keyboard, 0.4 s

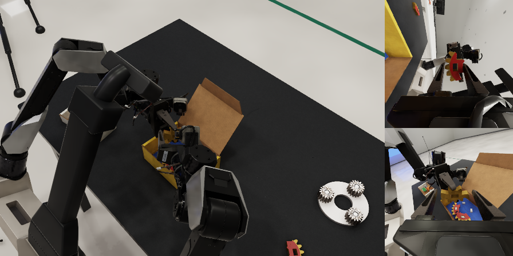R -42 761 629, -21 13 97, 95 24 17, 83. L -47 777 647, 59 -11 -80, 1 -99 15, 39. Camera 964, 0 76 65, 100 0 0

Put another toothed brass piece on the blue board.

R> d4 r3 s19 L> s1 x25
